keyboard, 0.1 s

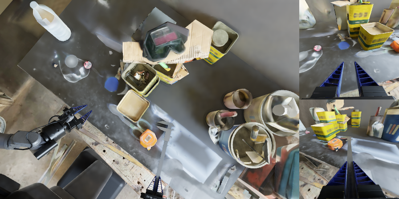R 46 1071 -313, 24 31 92, 97 0 -25, 20. L -309 1048 39, 68 44 59, 65 0 -76, 37. Camera 1133, 1 100 8, 100 -1 0

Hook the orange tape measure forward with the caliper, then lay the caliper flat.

R> d10 f6 w20 i1 e3 x20
